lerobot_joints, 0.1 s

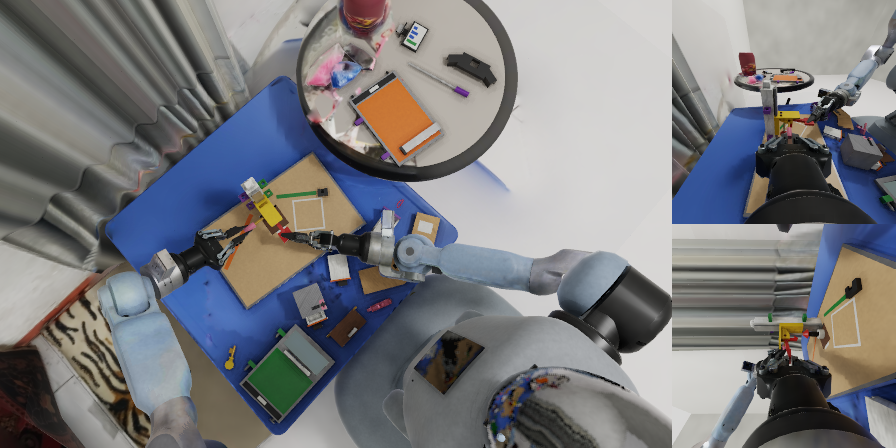R joints -70 72 -1 86 98 -4 -22, 456 12 114, 82 57 -1, -1 -1 -100, 7. L joints 1 -59 47 -43 -42 -18 75, 526 61 125, -16 -85 -50, -98 17 1, 11. Camera 267 52 1304, 10 -11 -99, -73 -69 0
{"right_j1.pos": -70.5, "right_j2.pos": 71.6, "right_j3.pos": -0.8, "right_j4.pos": 86.3, "right_j5.pos": 98.1, "right_j6.pos": -4.3, "right_j7.pos": -22.3, "right_grip.pos": 7, "left_j1.pos": 1.5, "left_j2.pos": -59.1, "left_j3.pos": 47.3, "left_j4.pos": -43.3, "left_j5.pos": -41.8, "left_j6.pos": -18.0, "left_j7.pos": 75.0, "left_grip.pos": 11}

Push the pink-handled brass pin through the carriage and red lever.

{"right_j1.pos": -69.9, "right_j2.pos": 71.2, "right_j3.pos": -1.3, "right_j4.pos": 86.1, "right_j5.pos": 98.7, "right_j6.pos": -3.9, "right_j7.pos": -22.4, "right_grip.pos": 0, "left_j1.pos": 1.5, "left_j2.pos": -59.1, "left_j3.pos": 47.3, "left_j4.pos": -43.3, "left_j5.pos": -41.8, "left_j6.pos": -18.0, "left_j7.pos": 75.0, "left_grip.pos": 0}
